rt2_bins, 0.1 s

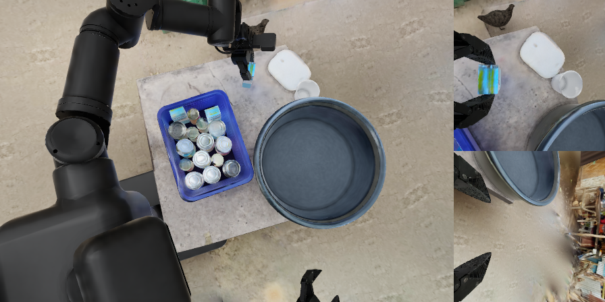R 482 -348 205, 78 19 -59, 25 -97 1, 94. L 471 473 153, 30 -15 -94, -44 -90 0, 57. Camera 239 81 1113, 4 11 -99, 95 -30 1

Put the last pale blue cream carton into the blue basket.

0 128 128 128 128 128 128 0 124 126 141 127 128 115 214
